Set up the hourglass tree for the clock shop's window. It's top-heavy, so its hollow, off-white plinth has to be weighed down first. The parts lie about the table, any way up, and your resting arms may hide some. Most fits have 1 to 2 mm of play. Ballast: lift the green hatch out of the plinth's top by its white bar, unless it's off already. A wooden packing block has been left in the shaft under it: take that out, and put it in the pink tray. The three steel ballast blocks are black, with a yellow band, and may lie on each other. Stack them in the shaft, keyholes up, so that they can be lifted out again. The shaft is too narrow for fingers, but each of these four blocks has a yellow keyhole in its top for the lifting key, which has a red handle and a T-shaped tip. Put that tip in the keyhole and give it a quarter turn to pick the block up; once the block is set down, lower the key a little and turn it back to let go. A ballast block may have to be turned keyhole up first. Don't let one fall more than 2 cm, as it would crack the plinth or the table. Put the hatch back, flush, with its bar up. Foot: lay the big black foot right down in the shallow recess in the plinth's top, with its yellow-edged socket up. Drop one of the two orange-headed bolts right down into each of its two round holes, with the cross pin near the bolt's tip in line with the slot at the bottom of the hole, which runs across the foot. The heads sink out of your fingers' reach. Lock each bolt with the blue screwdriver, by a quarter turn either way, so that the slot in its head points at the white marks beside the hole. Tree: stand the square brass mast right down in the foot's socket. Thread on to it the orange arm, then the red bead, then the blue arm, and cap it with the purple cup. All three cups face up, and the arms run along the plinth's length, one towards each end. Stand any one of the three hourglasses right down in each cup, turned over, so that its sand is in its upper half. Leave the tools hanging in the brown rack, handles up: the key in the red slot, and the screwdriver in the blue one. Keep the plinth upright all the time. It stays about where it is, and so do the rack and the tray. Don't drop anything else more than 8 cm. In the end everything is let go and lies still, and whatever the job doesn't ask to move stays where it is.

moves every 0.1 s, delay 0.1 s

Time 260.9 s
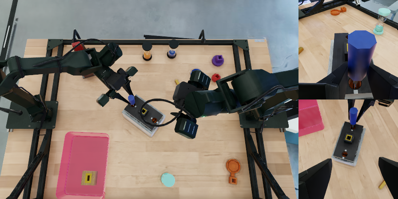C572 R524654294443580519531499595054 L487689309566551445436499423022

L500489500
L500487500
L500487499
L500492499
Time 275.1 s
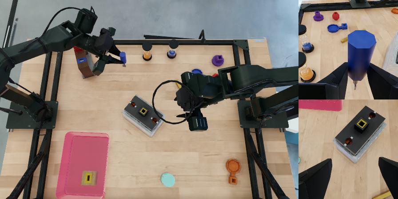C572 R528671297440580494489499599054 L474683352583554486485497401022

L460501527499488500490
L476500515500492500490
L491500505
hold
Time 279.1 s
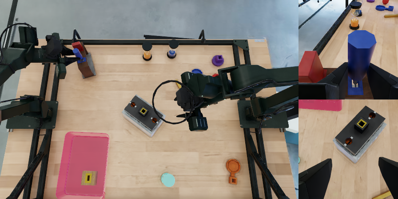C572 R528671297440580494489499599054 L429695360583550527531500405022

L500504501
L500505500
L500505500
L500505500
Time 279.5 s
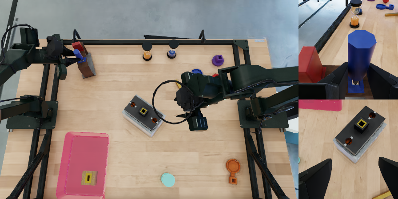C572 R528671297440580494489499599054 L429697360582550527531500405022

L500504500
L500504500
L500504500
L500505500
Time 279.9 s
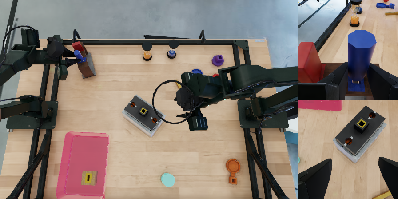C572 R528671297440580494489499599054 L429698360582550527531500405022

L500504501
L500504500
L500504500
L500503500
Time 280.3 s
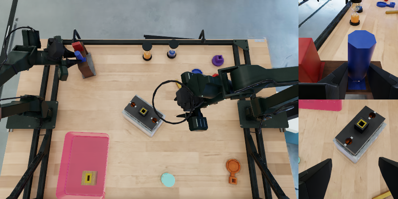C572 R528671297440580494489499599054 L429700360582550527531500405022

L500503500
L500503500
L500503500
hold
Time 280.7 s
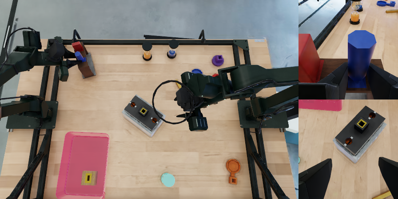C572 R528671297440580494489499599054 L429701360582550527531500405022

hold
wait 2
L500501500500500500514
L500501500500500500512
L500500500500500500510
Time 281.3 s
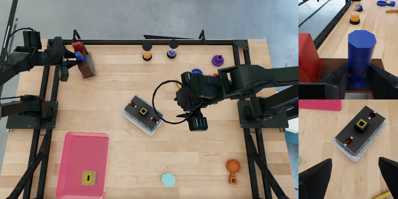C572 R528671297440580494489499599054 L429701360583550527531500405027

hold
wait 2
L496497499
L493496498
L491495497
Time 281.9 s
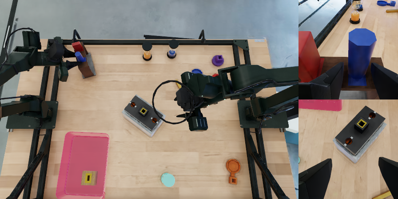C572 R528671297440580494489499599054 L428701360582550527531499405032

L492494497
L494496498
L494495498500500500523
L491494498500500500523
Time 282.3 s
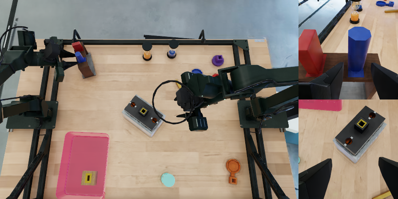C572 R528671297440580494489499599054 L425699358583550527531499405037

L490492497500500500514
L490492497
L494492498
L497491499
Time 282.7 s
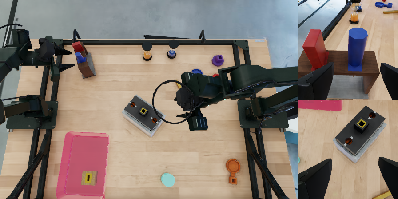C572 R528671297440580494489499599054 L421697357583550526531499405055

L499492499
L498492499
L499495499
L500498500
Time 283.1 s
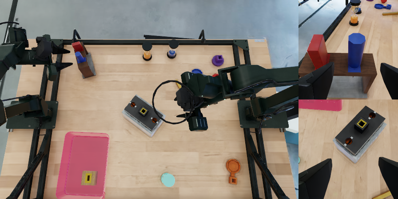C572 R528671297440580494489499599054 L420694357583550526531499405055

hold
hold
hold
hold
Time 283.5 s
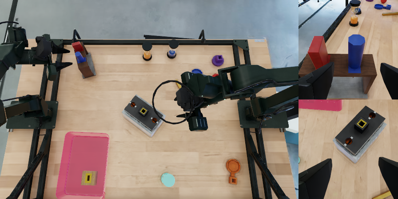C572 R528671297440580494489499599054 L421693357583550526531499405055

R499507504499503497500
R497522517495512491500
R498543534490525483500
R503560548486536476500
R512569556484543472500
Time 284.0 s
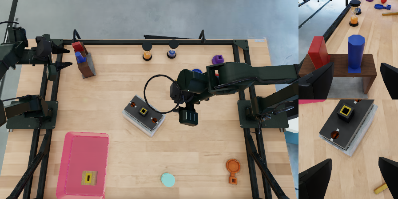C572 R527683306453588499513508599054 L421693357583550526531500405055

R522571557484547471500
R530566552485548472500
R533557543487544475500
R530543531489535480500
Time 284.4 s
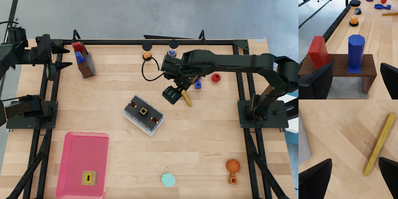C572 R536709328491600498573508568054 L421693357583550526531500405055

R520526517493522487500
R508510506497509495500
R501502501
hold
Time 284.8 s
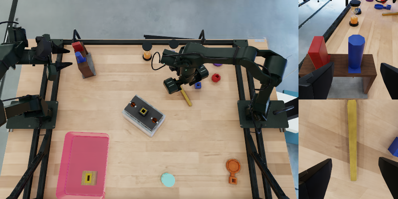C572 R542719334504599491589500545054 L421693357583550526531499405055

hold
hold
hold
R500505500500499500483
R501511499500499499483
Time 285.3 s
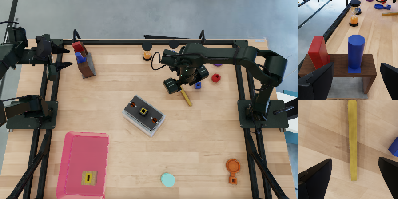C572 R542719334504599491589501546051 L421693357583550526531500405055

R501513498500500499490
R500513498
R500513499
R500513499
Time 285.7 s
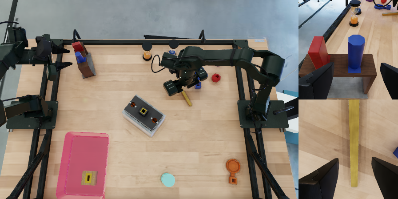C572 R542724334505599490589500546038 L421693357583550526531500405055

R501513499
R501514499
R501511499
R500507499
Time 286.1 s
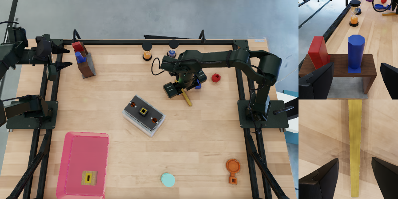C572 R543729333505599491589500546038 L421693357583550526531500405055

R500505500
R500506499
R500504499
hold
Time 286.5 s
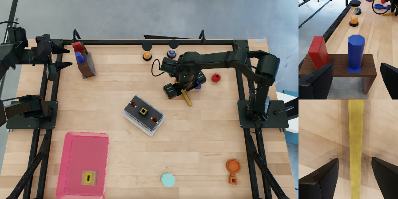C572 R543731333505599491589500546038 L421693357583550526531500405055

R501500500500500500462
R500500500500500500462
R500500500500500500475
R500500500500500500489
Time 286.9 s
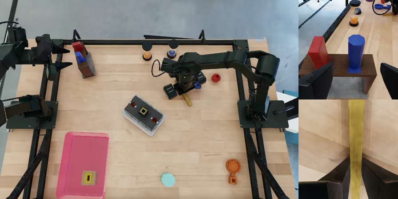C572 R543731333505599490589500546012 L421693357583550526531500405055

R500500500500500500489
R500500500500500500489
R500495500
R500490500
R499487501
R500487500
R500486500
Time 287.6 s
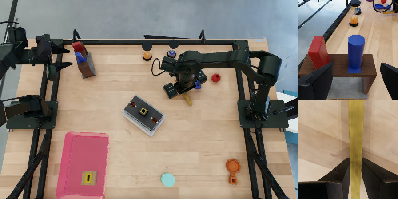C572 R543728333505599490589500546012 L421693357583550526531500405055

R500486500
R500487500
R500487501
R500491500
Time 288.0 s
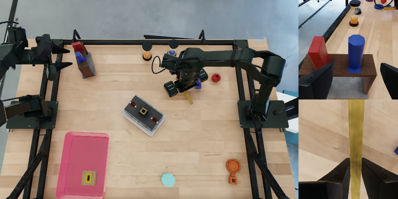C572 R543723333505599491589500546012 L421693357583550526531500405055

R499496500
hold
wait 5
L502499501500501502500
L510495503503503506500
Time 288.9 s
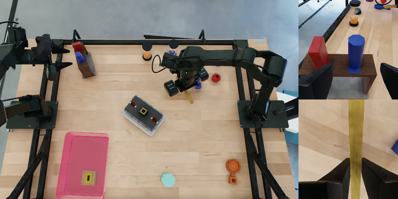C572 R543721333505599490589500546012 L421693357583550526530500405055

L519489505505505509500
L525483506508506510500
L525481506508505508500
L518486503506503505500
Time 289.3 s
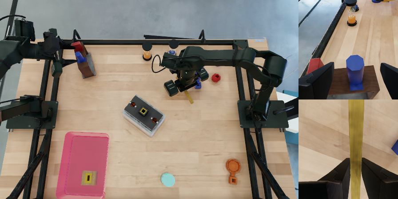C572 R543721333505599490589500546012 L428689359578558524523510403055

L507493502503500502500
L501498501
hold
hold
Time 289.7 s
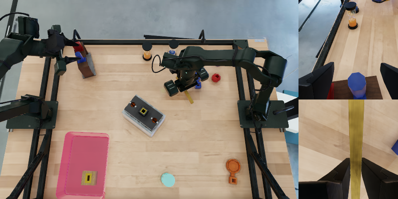C572 R543721333505599490589500546012 L431686360577559525521514403055

hold
L502499499499501500500
L508496497499503500500
L517492494498505501500
L524487490497507502500
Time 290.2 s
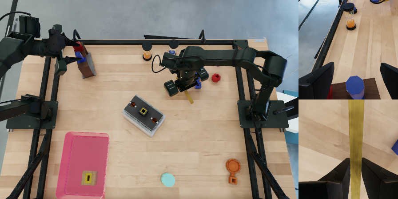C572 R543721333505599490589500546012 L434685359577559523518514403055

L531483484496509502500
L536480479496511503500
L540478473496512503500
L541476468497512503500
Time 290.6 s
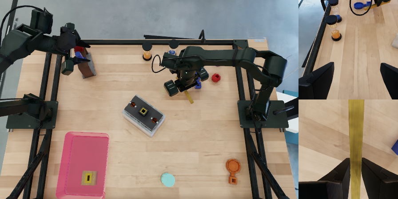C572 R543721333505599490589500546012 L444680354577562512507509401055

L541474461497513503500
L539474456496513504500
L536475452497513504500
L532476450497512503500
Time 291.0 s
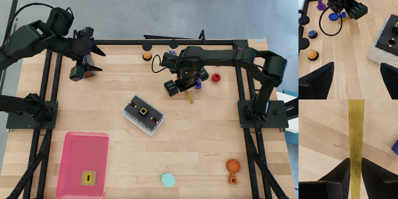C572 R543721333505599490589500546012 L463668337574567493486504401055

L526477449497511502500
L521479451498511502500
L516482456499509502500
L511485464499507502500
